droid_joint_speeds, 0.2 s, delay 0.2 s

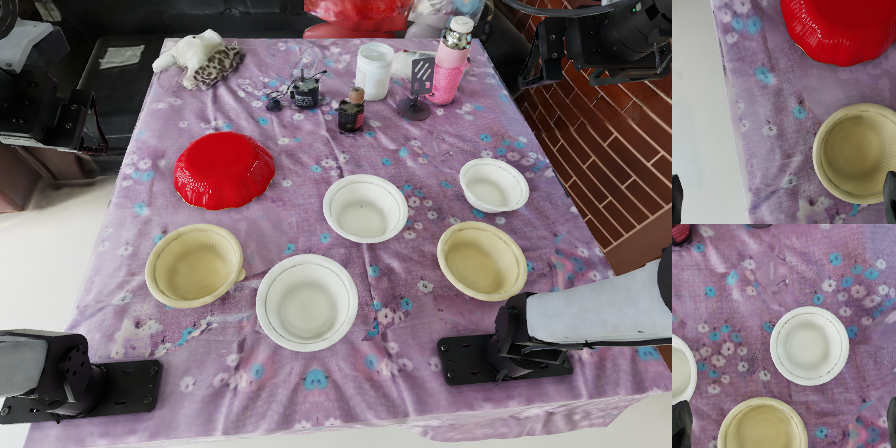R joints -12 77 99 -83 -7 -12, 277 -350 308, 49 2 -87, 2 -100 -1, 98. L joints -9 69 85 -85 -2 0, 232 278 262, 36 -2 -93, -14 -99 -4, 98. Camera -101 -13 561, 55 -8 -83, -8 -100 5

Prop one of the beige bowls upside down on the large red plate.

[0.00, 0.00, 0.00, 0.00, 0.00, 0.00, 0.00, -0.84, -0.03, -0.26, -0.04, -0.34, -0.40, 0.00]
